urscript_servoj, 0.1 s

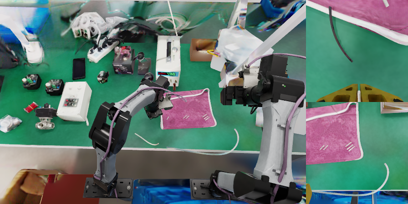R joints -13 78 98 -84 -6 -11, 277 -275 308, 46 0 -89, -1 -100 -1, 94. L joints -30 112 84 -59 -3 36, 329 47 69, 8 1 -100, -91 -40 -8, 2. Camera -86 35 887, 51 1 -86, 1 -100 0
servoj([-0.2260, 1.3588, 1.7116, -1.4602, -0.1115, -0.1959]) # right
rq_move(1) # right
servoj([-0.5308, 1.9462, 1.4680, -1.0285, -0.0506, 0.6256]) # left
rq_move(250) # left

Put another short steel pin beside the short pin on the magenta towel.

rq_move(0) # right
servoj([-0.6019, 2.0984, 1.6416, -1.1107, -0.0258, 0.2930]) # left
rq_move(255) # left
